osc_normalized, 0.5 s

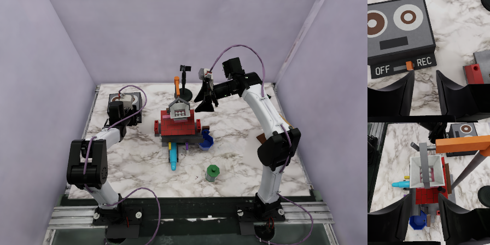R 378 -31 294, -3 92 -39, 100 2 -3, 46. L 458 286 99, 86 -11 -50, -11 -99 2, 38. Camera -158 45 954, 56 -2 -83, -2 -100 2

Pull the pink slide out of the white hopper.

[0.056, 0.112, -0.055, 0.011, -0.006, 0.006, -0.07, -0.114, -0.196, 0.283, -0.051, -0.064, -0.514, 0.15]
